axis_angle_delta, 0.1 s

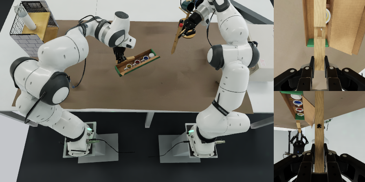R 562 -240 240, -60 70 -38, -76 -65 1, 18. L 422 148 152, -11 14 -98, -85 -53 2, 21. Camera -203 21 1079, 40 0 -92, 1 -100 0

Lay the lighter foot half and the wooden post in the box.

right position: 0.0 0.0 0.0; rotation: 0.78 0.11 -0.62 0.1; gripper: 0.0
left position: 1.8 0.7 -1.7; rotation: 0.52 -0.32 -0.79 1.9; gripper: 0.0
